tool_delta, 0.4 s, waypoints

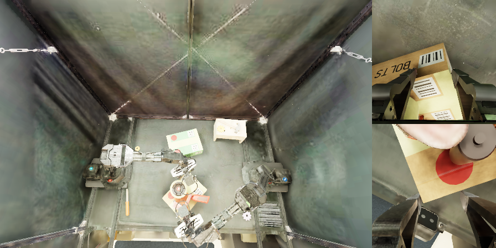R 2 1060 -70, -22 92 33, 88 5 47, 52. L 1 1048 172, 13 97 -22, 89 -2 45, 54. Camera 1137, 1 90 44, 100 -1 0

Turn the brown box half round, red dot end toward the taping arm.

R496539494510500467499 L511458504493500463500
